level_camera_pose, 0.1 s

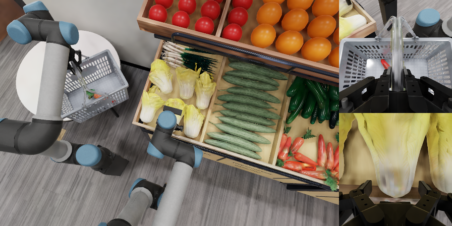R 4 1036 282, 5 99 17, 96 0 -28, 81. L -451 829 507, 25 87 -43, -87 -1 -50, 18. Camera 1331, 0 94 33, 100 0 0
R501759320505599517596500472081 L387707377525587457413499450018

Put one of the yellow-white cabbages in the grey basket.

R501761321505599516596500472081 L387707377525587457413499450000
